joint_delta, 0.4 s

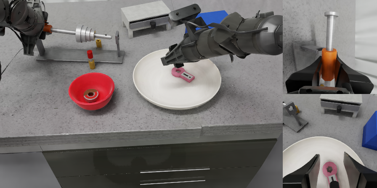R joints 16 90 -54 41 12 -48, 407 -141 66, 68 33 -66, 47 -88 4, 47. L joints -13 103 -81 24 28 -111, 507 222 92, 72 5 -69, 69 -17 71, 24. Camera -133 -34 480, 69 -1 -72, -4 -100 -2

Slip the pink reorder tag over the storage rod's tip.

R495509527614496385501 L500500500500500500476
